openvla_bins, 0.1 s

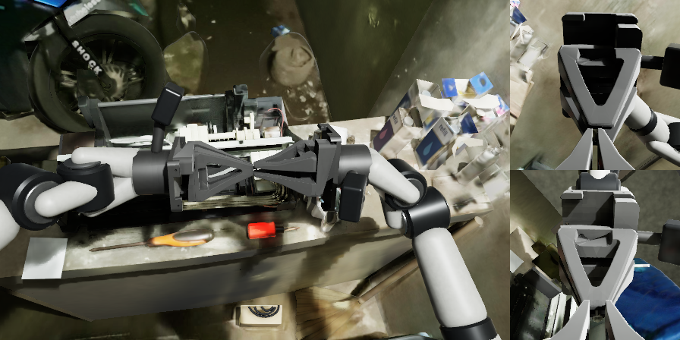R 10 -1 492, -100 3 -9, 0 -92 -39, 9. L -14 -1 493, 100 -3 9, 10 38 -92, 3. Camera 713, 7 -46 -88

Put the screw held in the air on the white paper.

128 128 128 128 128 128 52 128 128 128 128 128 128 0
